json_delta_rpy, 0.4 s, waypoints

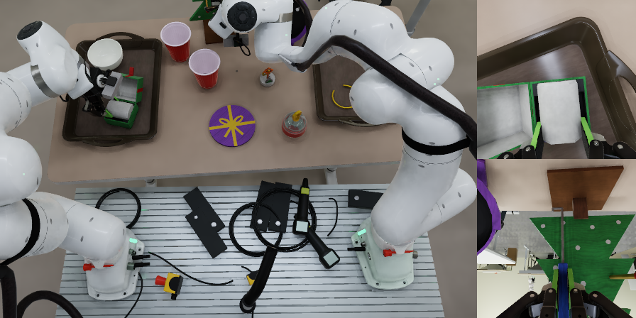R 704 8 171, 79 6 -60, -7 100 0, 14. L 406 399 52, -7 -23 -97, -96 28 0, 51. Camera -223 25 1105, 38 -1 -93, -6 -100 -1

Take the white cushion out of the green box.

{"right": {"position": {"x": 0.6, "y": 0.6, "z": -4.2}, "rotation": {"roll": 0.0, "pitch": 0.1, "yaw": 0.2}, "grip": 0.00}, "left": {"position": {"x": -0.1, "y": -0.2, "z": 0.0}, "grip": 0.12}}
